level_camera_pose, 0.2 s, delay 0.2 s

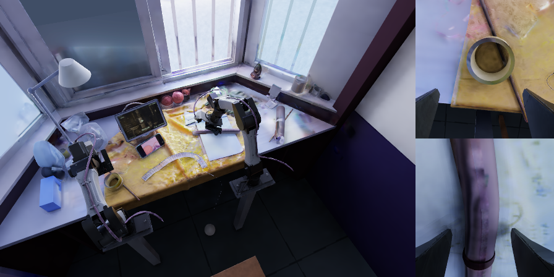R 43 1078 885, -31 95 0, -4 -1 100, 60. L -498 929 511, -25 81 53, 88 -4 47, 87. Camera 1101, 0 80 60, 100 0 0
R511769471469595500496499600060 L375732378475581553588496547087

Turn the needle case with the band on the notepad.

R511770470470595499498500600060 L383754372472575560584489554087
